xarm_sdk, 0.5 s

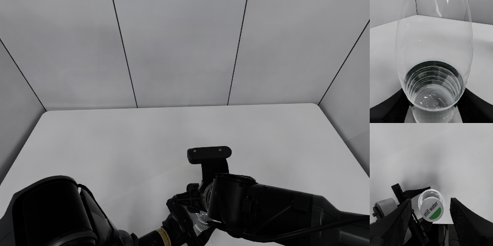R 236 -53 181, 46 1 -89, 6 -100 1, 54. L 236 -56 47, 50 -78 -37, -84 -54 0, 59. Camera 26 5 636, 69 -1 -73, -2 -100 0
right.set_servo_cartesian([236.3, -53.3, 180.9, 179.1, -27.4, 3.9])
right.set_gripper_position(462)
left.set_servo_cartesian([236.4, -55.6, 46.9, 179.4, -68.5, -56.7])
left.set_gripper_position(505)

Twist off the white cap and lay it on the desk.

right.set_servo_cartesian([236.4, -54.4, 179.7, 178.9, -27.2, 4.0])
right.set_gripper_position(253)
left.set_servo_cartesian([236.2, -55.6, 46.8, 179.4, -68.4, -56.7])
left.set_gripper_position(449)
